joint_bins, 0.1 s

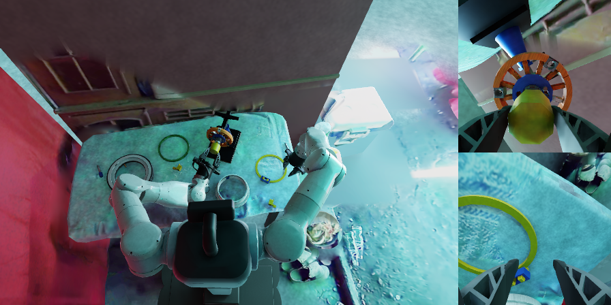R joints 10 -51 -71 -54 -134 41 -52, 424 -357 77, -14 30 -94, -90 -43 0, 42. L joints 23 -62 34 -91 135 14 -67, 514 0 164, 94 -35 1, 30 81 50, 43. Camera -169 -33 1320, 50 -3 -86, -5 -100 0

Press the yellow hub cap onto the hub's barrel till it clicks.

128 128 128 128 128 128 128 126 128 127 128 129 127 128 129 89
